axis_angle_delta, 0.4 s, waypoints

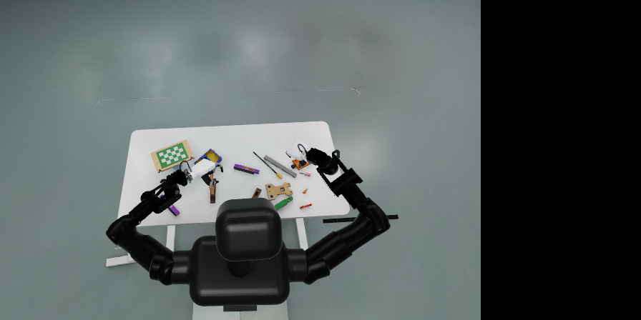R 458 -256 253, -10 14 -98, 81 58 0, 52, tips -45 113 187, -44 183 203, -49 123 148, -68 130 138, -88 137 128. L 414 90 190, -19 -75 -63, 89 -41 21, 43, tips 36 105 189, 38 183 200, 43 125 148, 65 130 140, 85 134 133. Camera -90 -7 1309, 47 0 -88, -1 -100 0

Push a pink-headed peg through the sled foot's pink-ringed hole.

right position: 0.0 0.0 0.0; gripper: 5.1; thumb: 0.0 -0.1 0.0; index: 0.0 0.1 0.0
left position: -4.0 -4.7 -7.1; rotation: 0.84 -0.35 -0.41 24.3; gripper: 3.4; thumb: 0.0 0.2 0.0; index: 0.0 -0.3 0.0
